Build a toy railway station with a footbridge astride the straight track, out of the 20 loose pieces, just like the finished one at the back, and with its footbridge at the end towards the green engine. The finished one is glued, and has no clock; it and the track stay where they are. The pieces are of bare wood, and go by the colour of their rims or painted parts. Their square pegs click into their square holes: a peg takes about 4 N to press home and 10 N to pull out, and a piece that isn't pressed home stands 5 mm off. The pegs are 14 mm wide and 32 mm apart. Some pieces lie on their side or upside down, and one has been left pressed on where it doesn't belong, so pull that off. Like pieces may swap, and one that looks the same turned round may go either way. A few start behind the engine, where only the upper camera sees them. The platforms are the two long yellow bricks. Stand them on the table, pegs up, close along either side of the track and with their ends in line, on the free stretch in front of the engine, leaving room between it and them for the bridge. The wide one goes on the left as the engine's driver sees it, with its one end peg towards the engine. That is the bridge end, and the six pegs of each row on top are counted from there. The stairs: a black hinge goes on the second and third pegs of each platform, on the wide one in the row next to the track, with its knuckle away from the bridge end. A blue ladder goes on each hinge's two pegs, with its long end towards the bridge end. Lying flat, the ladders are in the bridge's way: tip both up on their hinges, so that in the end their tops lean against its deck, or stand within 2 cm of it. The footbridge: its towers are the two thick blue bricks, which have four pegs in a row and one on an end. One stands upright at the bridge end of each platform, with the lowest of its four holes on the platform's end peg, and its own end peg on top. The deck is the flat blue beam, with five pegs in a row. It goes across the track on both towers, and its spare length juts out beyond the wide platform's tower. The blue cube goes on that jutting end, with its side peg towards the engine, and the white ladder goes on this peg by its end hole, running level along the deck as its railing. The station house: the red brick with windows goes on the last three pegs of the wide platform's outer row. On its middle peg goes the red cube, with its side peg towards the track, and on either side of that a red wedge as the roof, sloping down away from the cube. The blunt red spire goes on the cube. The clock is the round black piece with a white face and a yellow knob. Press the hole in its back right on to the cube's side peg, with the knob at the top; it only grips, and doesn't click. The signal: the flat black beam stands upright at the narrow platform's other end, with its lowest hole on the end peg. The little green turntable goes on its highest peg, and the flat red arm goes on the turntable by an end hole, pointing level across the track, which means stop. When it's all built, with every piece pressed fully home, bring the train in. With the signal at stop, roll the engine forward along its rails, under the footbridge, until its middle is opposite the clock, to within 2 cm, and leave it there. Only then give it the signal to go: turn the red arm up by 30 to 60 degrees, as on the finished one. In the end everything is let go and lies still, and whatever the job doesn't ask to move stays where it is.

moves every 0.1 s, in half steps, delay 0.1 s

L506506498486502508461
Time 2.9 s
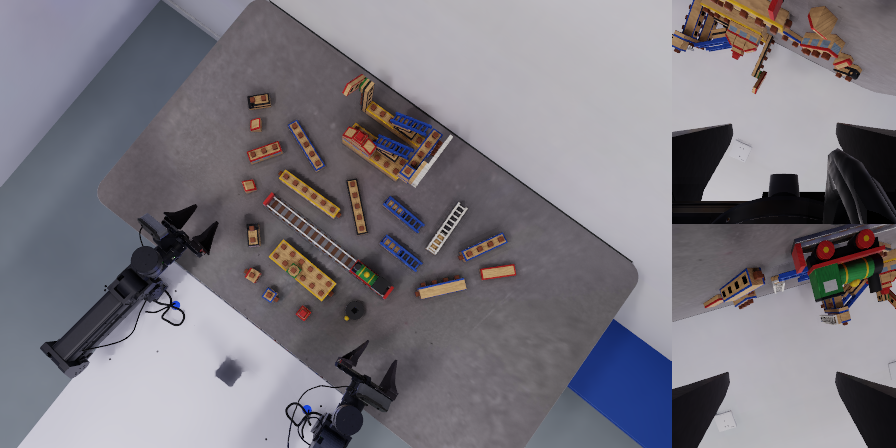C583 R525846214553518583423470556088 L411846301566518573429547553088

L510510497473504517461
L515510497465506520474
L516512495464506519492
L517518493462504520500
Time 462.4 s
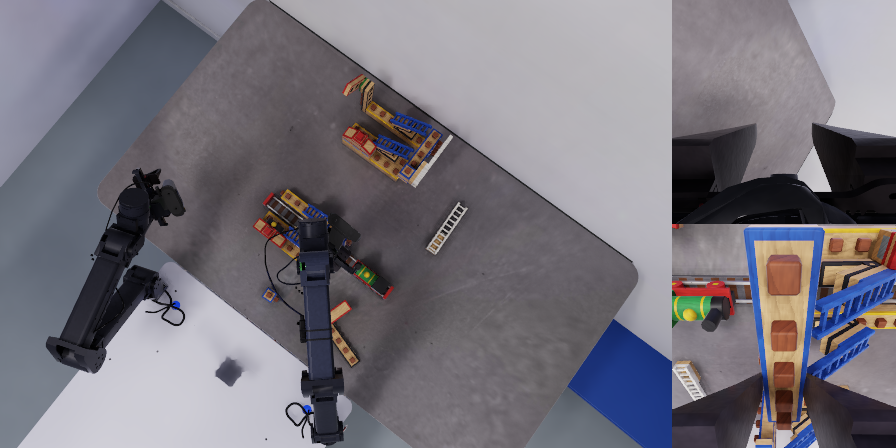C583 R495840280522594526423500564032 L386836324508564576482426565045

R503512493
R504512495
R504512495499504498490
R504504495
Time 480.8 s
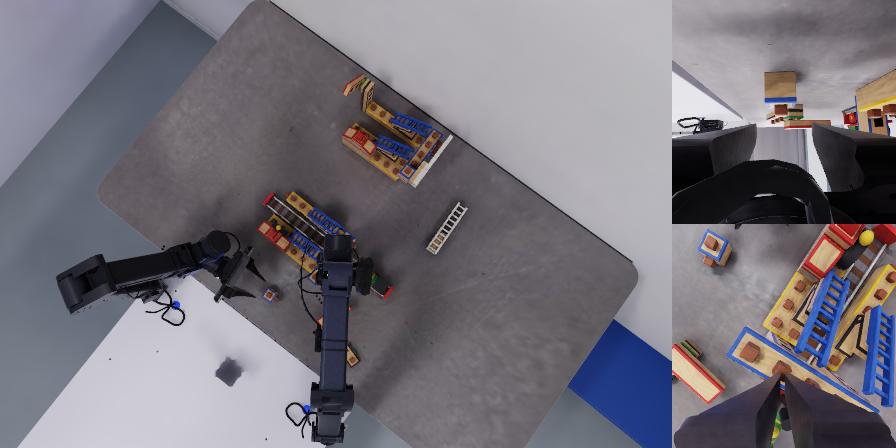C583 R490843265483598511512491599004 L447867254574552457551499586046

R498510497
R496510495
R495508496
R498510497
R498510497
R498508497
R498508497
R496508498
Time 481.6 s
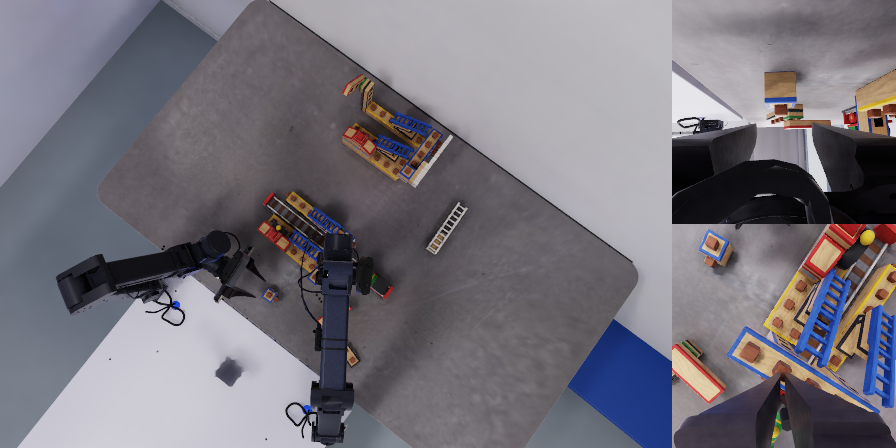C583 R490843265483598510512492599004 L447867254574552457551499586046

R496506498
R496506498
R496506498
R497506500
R496506498
R496506498
R498506497
R498506497
R500486500501500502500
R501466502
R519460526513500498500
R539462543524502495500
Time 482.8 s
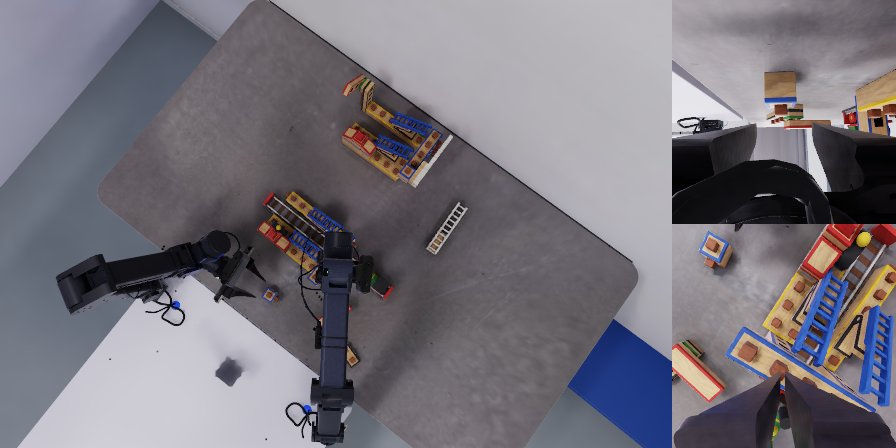C583 R490841267483598510512492599004 L447867254574552457551499586046

R535476534519502496500
R539486543521502492500
R544488554527502490500
R541486549526502491500
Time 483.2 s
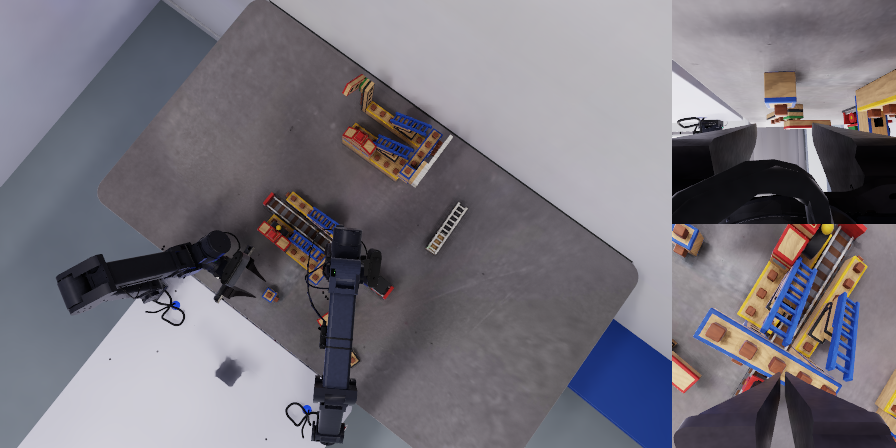C583 R496838273485597521513481597004 L447867254574552457551499586046

R540490545523502491500
R537492545523502491500
R534506537519502491500
R524516527514500492500
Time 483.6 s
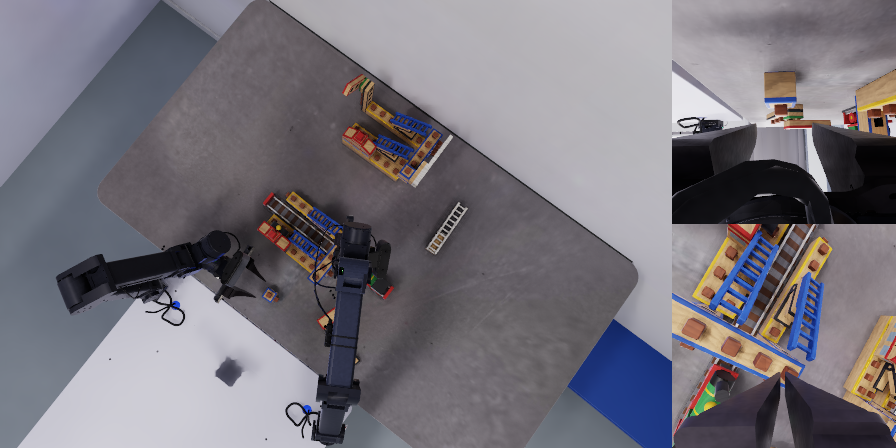C583 R502839281490594533514468594004 L447867254574552457551499586046

R512512513509498496500
R509500509508500497500
R506496505
R505498504
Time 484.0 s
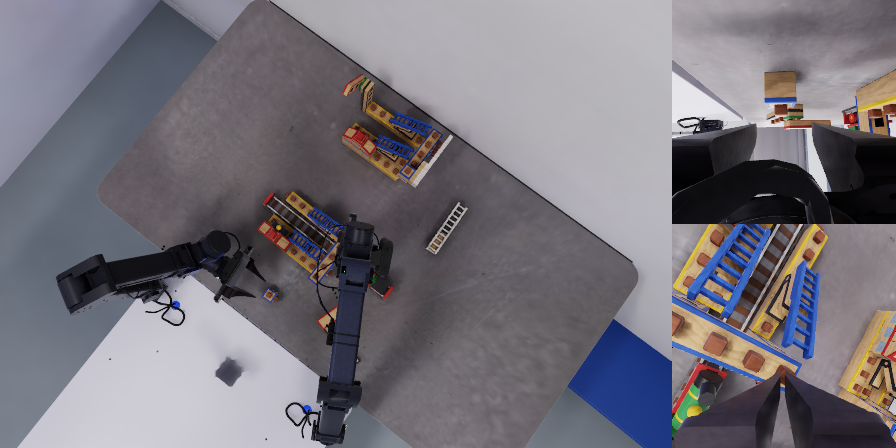C583 R504843283492593536513465593003 L447867254574552457551499586046

R505510496499500498500
R506522491494500499500
R505532484489500498500
R506540478484500499500
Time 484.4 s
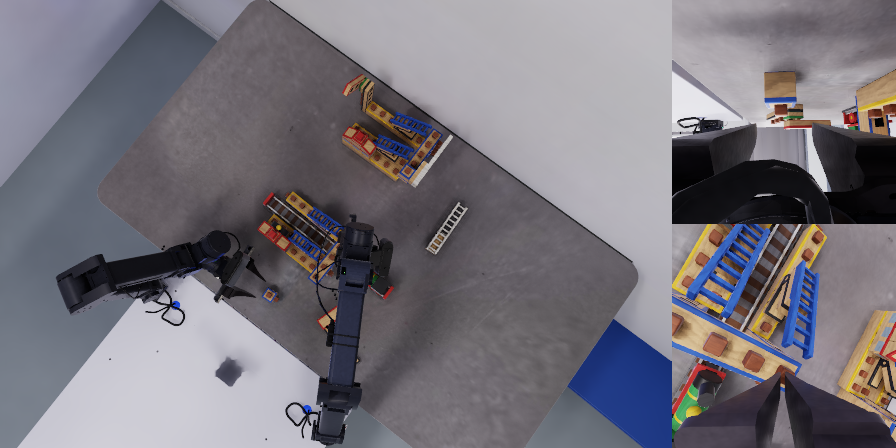C583 R504843283492592537513464592003 L447867254574552457551499586046

R506540478484500499500
R505538479484500499500
R505536479486500498500
R506524488492500499500
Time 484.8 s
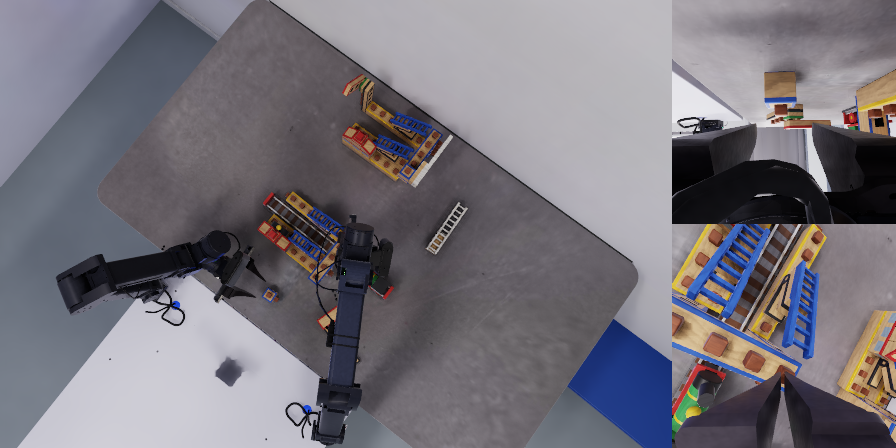C583 R504843283492592538513464592003 L447867254574552457551499586046

R506512495496500498500
R506508498497500500500
R507506503499500498500
R506508501
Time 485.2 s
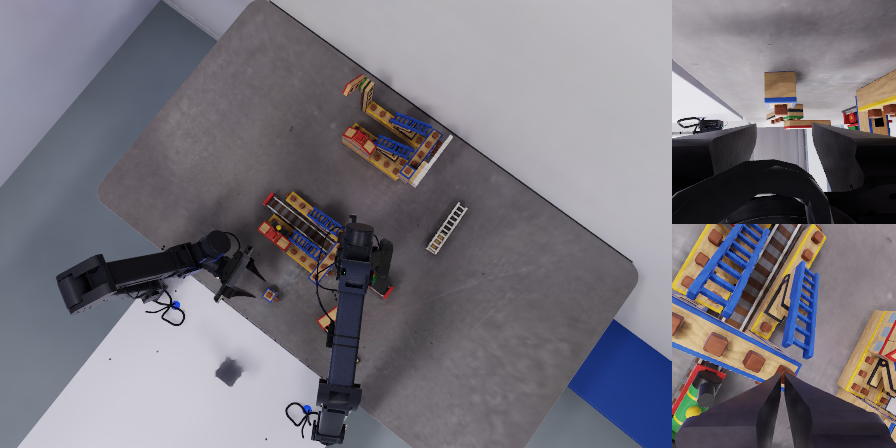C583 R504843283492592538513464592003 L447867254574552457551499586046

R506508501
R506510501
R506510501
R506508501
R506508501
R506510501
R506508501
R506508501
R506510501
R506510501
R506508501
R506508501
R506510501 L511516492497502502500
R506508501 L518528484
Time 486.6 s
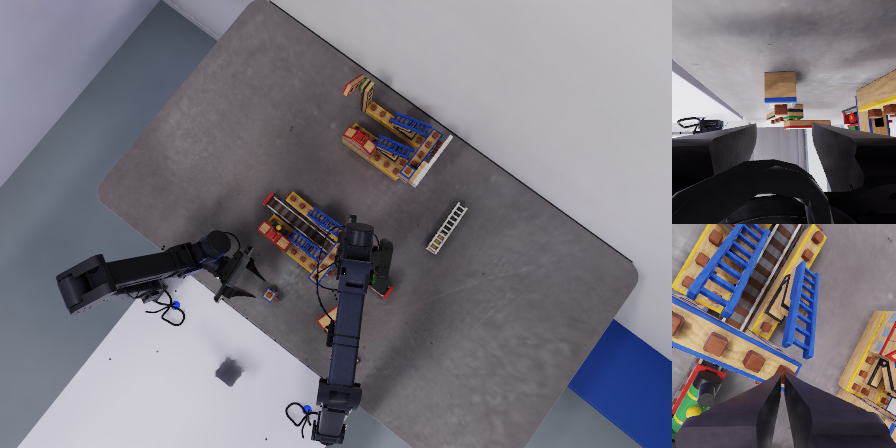C583 R504843283492592537513464592003 L447868254573553456552499586046

R506508501 L521528485497502502500
R506508501 L519522491
R506508501 L513516498
R506508501 L513512501
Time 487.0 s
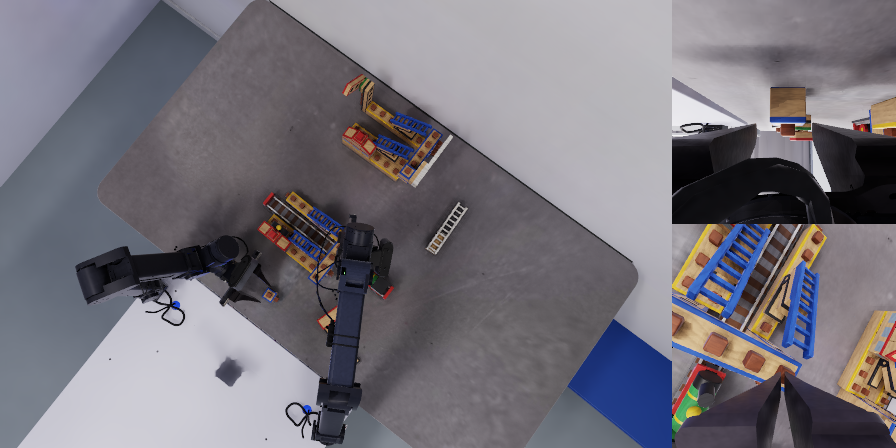C583 R504843283492592537513464592003 L450873250571553453554503584046

R506508501 L510514497
R506508501 L510514497
R506508501 L510512497
R506508501 L509514499
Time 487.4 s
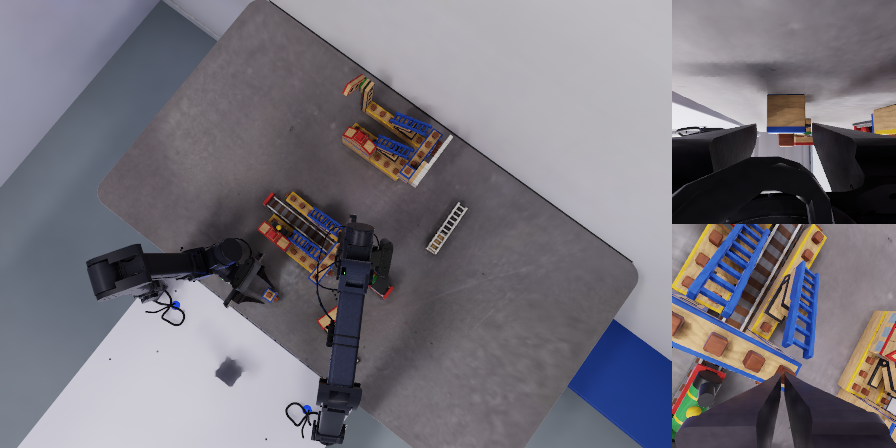C583 R504843283492592537513464592003 L452875249571553453554502584046

R506508501 L509514499
R506508501 L506508501
R506508501 L504504502500498500460
R506508501 L502502503500498500460
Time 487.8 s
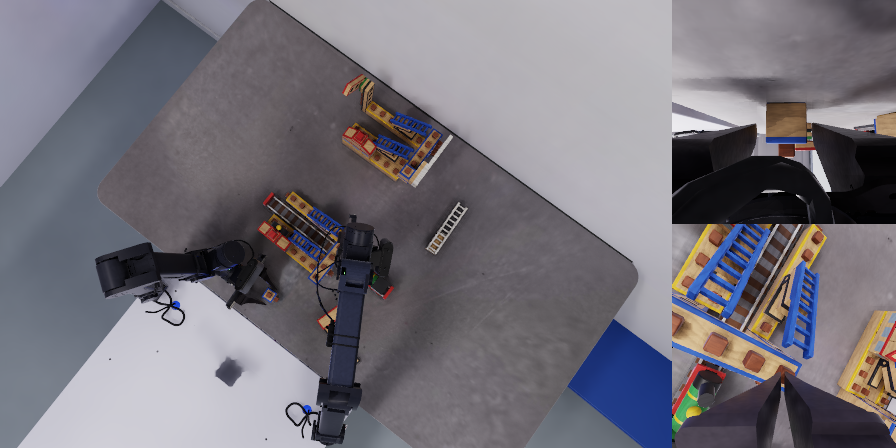C583 R504843283492592537513464592003 L453877249571553453554502584039

R506508501 L501502502500498500468
R506508501 L500502503500498500470
R506508501 L500502503500498500470
R506508501 L500502503500498500470
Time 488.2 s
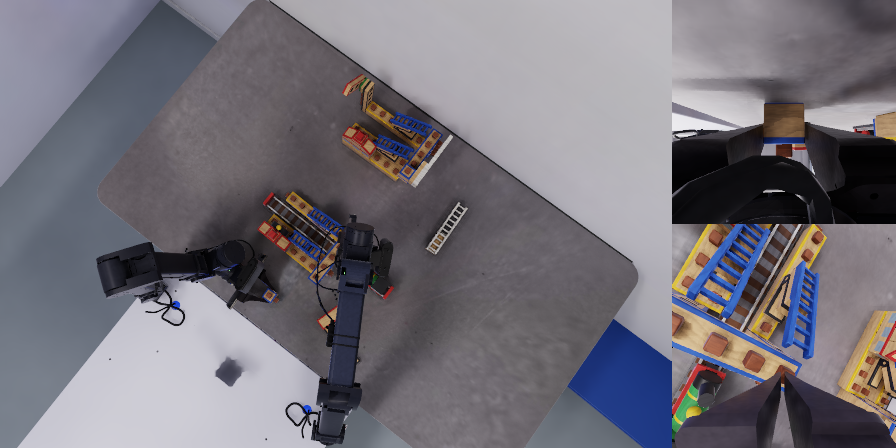C583 R504843283492592537513464592003 L454877249571552453553503585031

R506508501
R506508501
R506508501
R506508501
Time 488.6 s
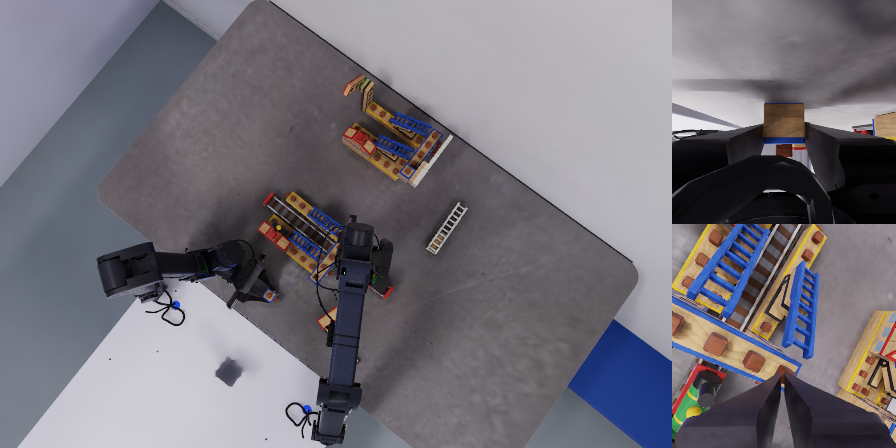C583 R504843283492592537513464592003 L454877249572552454553503585031

R506508501
R506508501
R506508501
R506508501
R506508501
R506508501
R506508501
R506508501
R506508501
R502482499500500500500 L496478501
R499454498 L492454503502498499490
R511448475497502502500 L480436507503496493490
R522450449497506502500 L470432510503496488490
R527460441496508501500 L465440510503496488490
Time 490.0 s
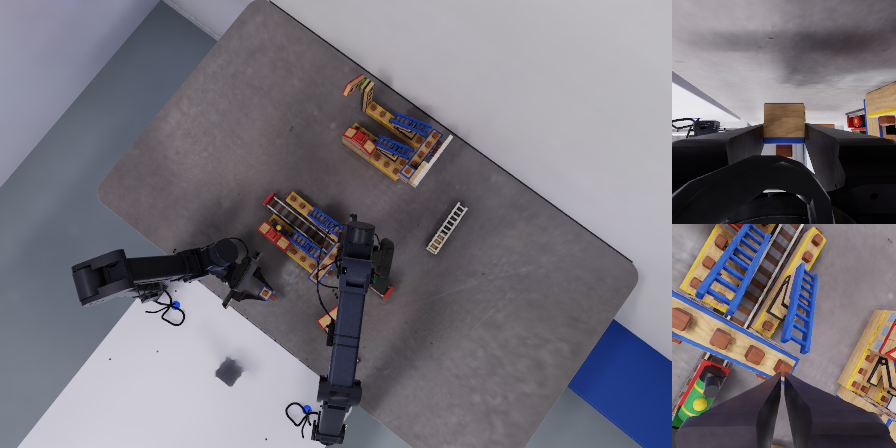C583 R505839281491593534514467593003 L451869251575551457550499587031

R531472438498510501500 L489438508503500490490
R532486432498510501500 L513432508501504492490
R537492429498512501500 L528424512503504490490
R524486458502508499500 L519444506503504493490
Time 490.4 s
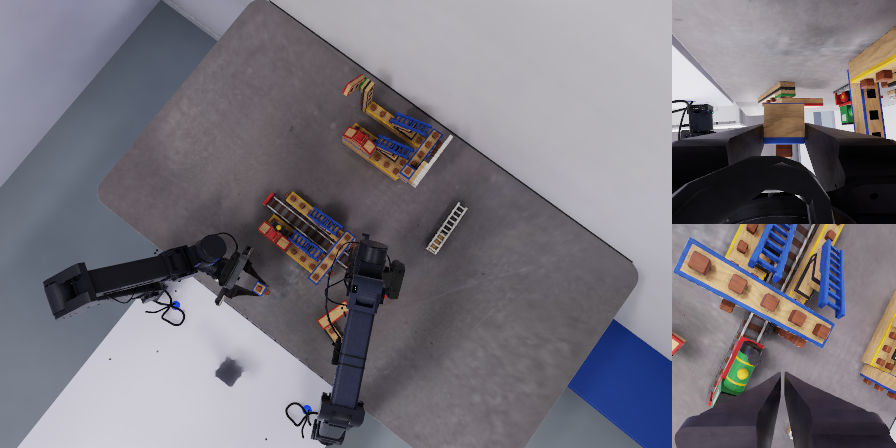C583 R511837268493595530521472594003 L450857254579548461547495588031

R522486459503508500500 L524450505501506494490
R527490446503512500500 L536444509500508497490
R537490431503516500500 L547428510501508494490
R525486457504510499500 L531450505500508497490
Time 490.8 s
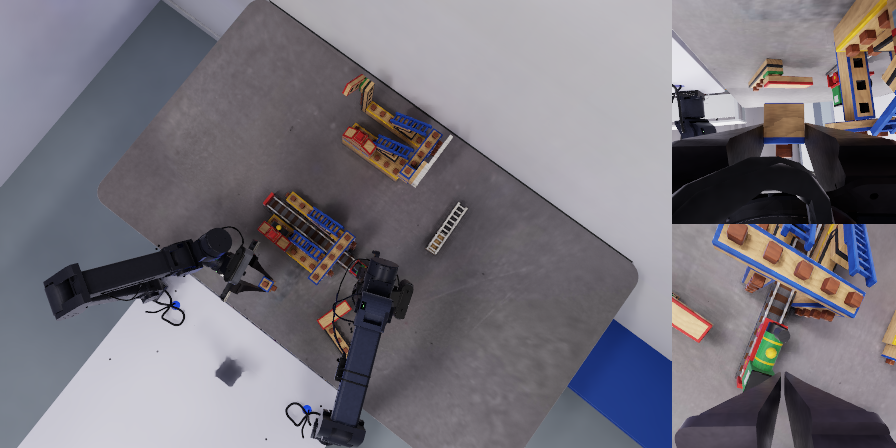C583 R516838257494596528528474593003 L456847257579547460548493587031

R525488457506510498500 L531456502497508500490
R529492444506514498500 L541450502497510502490
R537490431506518498500 L554436506499510498490
R525486457506512498500 L536454499499510498490
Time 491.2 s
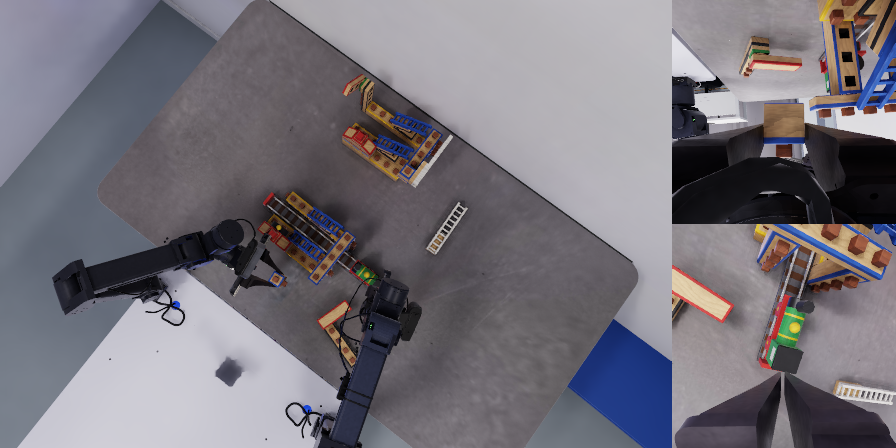C583 R521838247497596528536475590003 L464839260577548458550494586031

R524488458506512498500 L539468496497510502490
R527492446506516495500 L551470495496512505490
R535490433506520495500 L563462499496512505490
R525488457506514495500 L541470495497510502490
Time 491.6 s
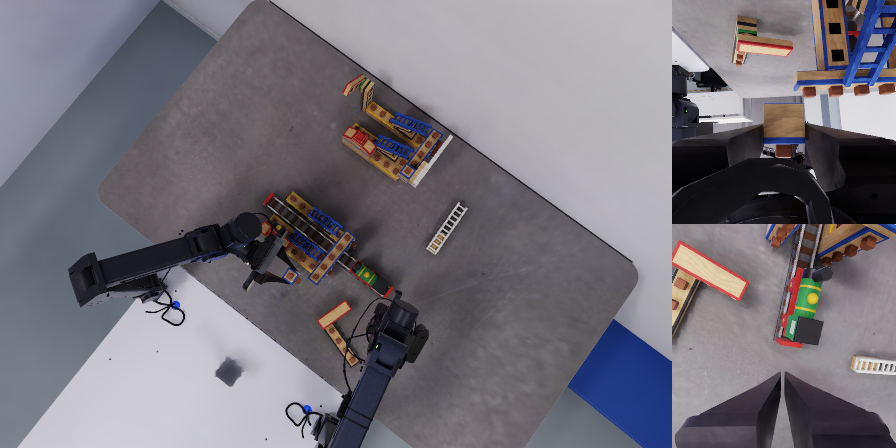C583 R526839236500596529545474585003 L474834261574550455553497584031

R527490456508516494500 L536484491495510504490
R532492445508520494500 L545492490495512506490
R537490436510524493500 L552494490496512505490
R523488461508516494500 L532492489497510502490
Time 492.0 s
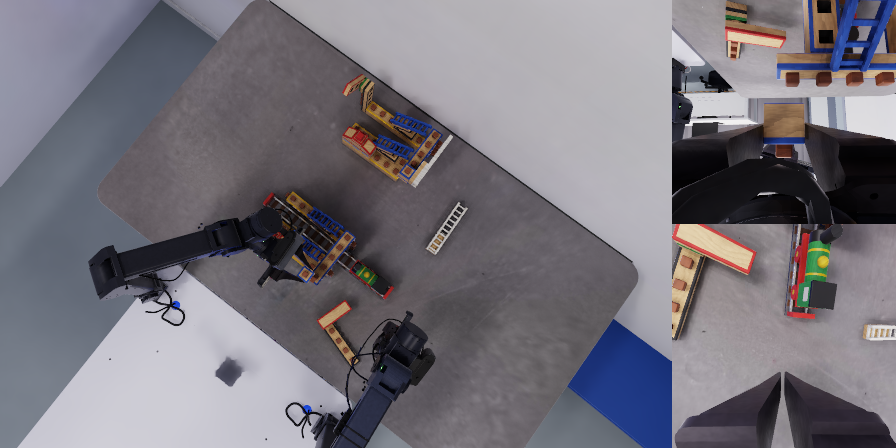C583 R531840226506595531555471579003 L483832262570552451557501582031

R519490469508514494500 L515502489497508500490
R521490468508514494500 L509508491498506497490
R521490465506514495500 L509510491498506497490
R516488471506512495500 L509506491498506497490
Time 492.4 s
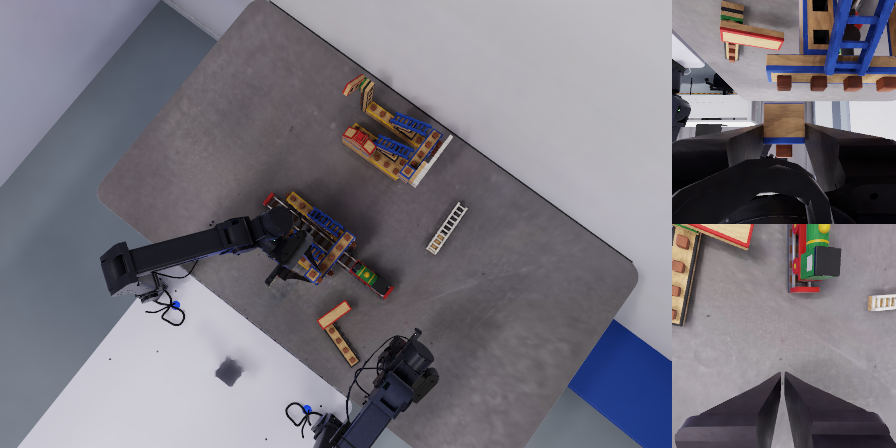C583 R535840218511594531562469572003 L486835262568553450558503581031

R511488482506508495500 L507502490498506497490
R509488486506506495500 L505496489499506496490
R509488489506506495500 L503492490499506496490
R508488487506506495500 L503492490499504496490
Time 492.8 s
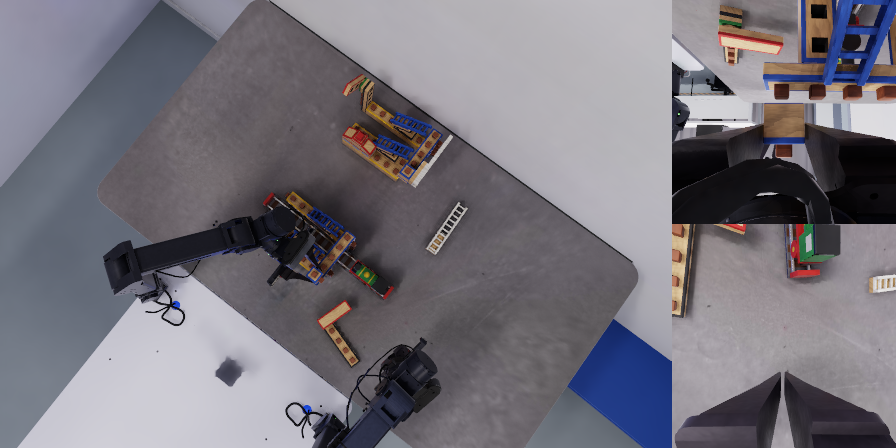C583 R537840214513594531566468568003 L486836262567554449558503581031

R508486487506506495500 L503492490499504496490
R509488489506506495500 L501492492498504497490
R509488489505504494500 L500492493
R505488494506502495500 L501494494
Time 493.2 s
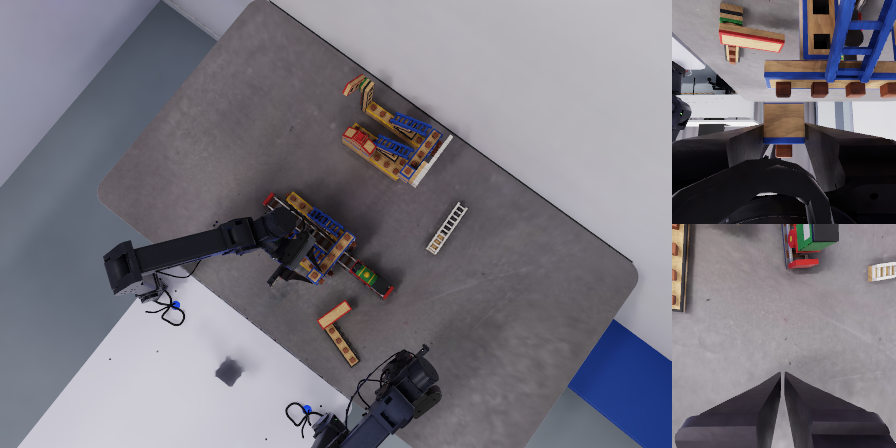C583 R539840211516594531569467565003 L487836261567553448559503580031

R503486498505500496500 L502496499
R501486502505500496500
R500486503505500496500
R500486503505500496500
